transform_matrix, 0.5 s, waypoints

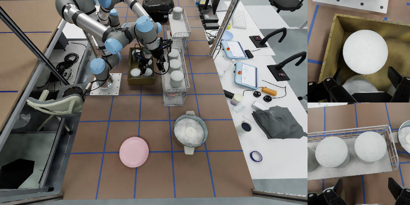R 498 -484 337, 37 -3 -93, -8 -100 0, 87. L 306 -297 93, -37 -7 -93, -18 98 0, 87. Camera 427 -1134 1008, 0 49 -87, 100 -1 -1
right matrix: 0.924 -0.082 0.373 0.498 -0.075 -0.997 -0.033 -0.484 0.375 0.002 -0.927 0.337; gripper: 0.087
left matrix: -0.912 -0.180 -0.369 0.306 -0.168 0.984 -0.066 -0.297 0.375 0.001 -0.927 0.093; gripper: 0.087

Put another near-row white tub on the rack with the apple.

right gripper: 0.088
left matrix: -0.911 -0.179 -0.371 0.290 -0.167 0.984 -0.064 -0.300 0.377 0.004 -0.926 0.054; gripper: 0.088
